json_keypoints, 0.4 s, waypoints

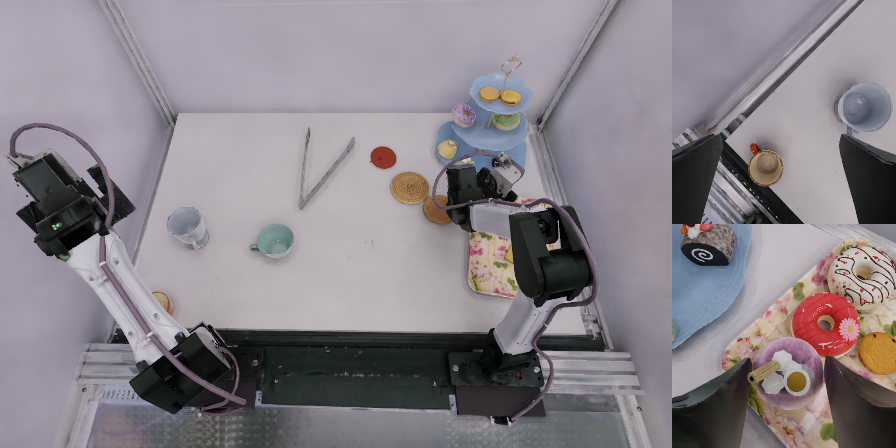R 401 -351 72, 55 -74 -40, -80 -59 0, 51. L 198 497 302, 53 57 -63, 73 -69 -1, 86. Camera -178 14 941, 50 3 -86, 3 -100 -2
{"right": {"points": [335.2, -262.8, 119.6, 429.3, -330.3, 72.0, 372.2, -372.4, 71.8]}, "left": {"points": [134.3, 428.9, 377.4, 236.6, 460.8, 301.7, 159.4, 533.6, 302.4]}}

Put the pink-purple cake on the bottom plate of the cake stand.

{"right": {"points": [313.1, -304.0, 154.0, 421.9, -334.3, 106.4, 398.6, -378.0, 106.7]}, "left": {"points": [134.2, 429.2, 376.7, 236.9, 461.0, 301.4, 159.8, 534.0, 302.0]}}
